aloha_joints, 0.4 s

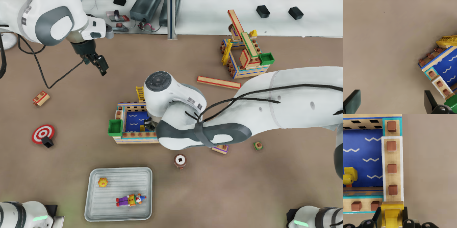R joints 46 32 14 -103 -10 134 63, 339 35 104, 1 -1 -100, 4 -100 1, 31. L joints -4 10 -21 -114 5 123 10, 542 300 243, -1 -1 -100, -59 -81 1, 88. Camera 11 -1 904, 45 0 -89, 2 -100 1
[-0.077, 0.180, -0.359, -1.987, 0.079, 2.148, 0.178, 1.00, 0.806, 0.555, 0.237, -1.793, -0.179, 2.342, 1.108, 0.35]

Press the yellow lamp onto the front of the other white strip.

[-0.077, 0.180, -0.359, -1.987, 0.079, 2.148, 0.178, 1.00, 0.797, 0.559, 0.241, -1.805, -0.168, 2.358, 1.099, 0.00]
